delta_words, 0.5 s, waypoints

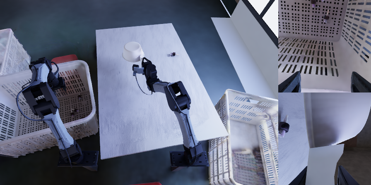R 52 785 792, -21 5 98, -2 -100 5, 33. L -497 827 551, -1 100 2, 91 0 40, 61. Camera 1344, 2 83 55, 100 -2 0

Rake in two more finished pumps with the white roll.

R right 11 down 10 away 25 tipnear 3 cw 2 tipright 1 close 33 L right 0 tipaway 0 open 1
